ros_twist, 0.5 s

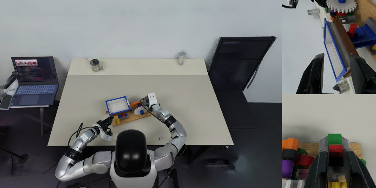R 431 -94 112, 80 26 -55, 32 -95 1, 16. L 252 130 185, 72 -60 -35, -17 34 -92, 30. Camera -180 -18 1068, 57 -2 -82, 0 -100 2

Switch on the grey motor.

right_twist: {linear: {x: -0.008, y: -0.002, z: 0.000}, angular: {x: 0.00, y: 0.00, z: 0.00}}
right_gripper: {position: 0.000}
left_twist: {linear: {x: 0.000, y: 0.000, z: 0.000}, angular: {x: 0.00, y: 0.00, z: 0.00}}
left_gripper: {position: 0.031}
